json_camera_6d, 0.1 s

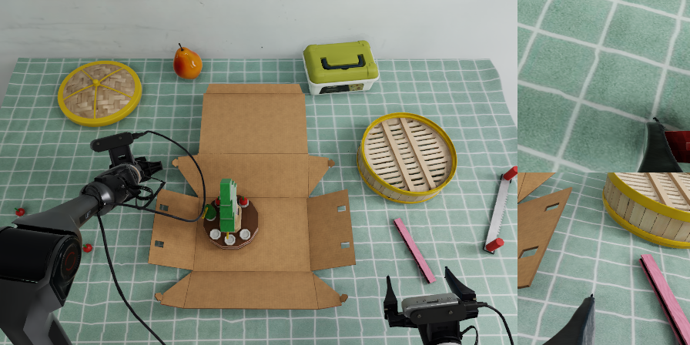R 296 198 733, 1 -62 78, 97 -17 -14, 100. L -300 -9 947, -19 -14 97, 96 -25 15, 29. Camera 851, 0 -47 -88
{"right": {"position": [0.296, 0.198, 0.733], "rotation": [-0.223, -0.762, -0.608, 0.975, -0.170, -0.144], "gripper": 0.100}, "left": {"position": [-0.300, -0.009, 0.947], "rotation": [-0.227, -0.958, -0.177, 0.956, -0.254, 0.150], "gripper": 0.029}}

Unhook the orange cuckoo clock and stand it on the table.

{"right": {"position": [0.296, 0.198, 0.733], "rotation": [-0.223, -0.762, -0.608, 0.975, -0.170, -0.145], "gripper": 0.100}, "left": {"position": [-0.300, -0.009, 0.947], "rotation": [-0.226, -0.958, -0.178, 0.956, -0.253, 0.147], "gripper": 0.024}}
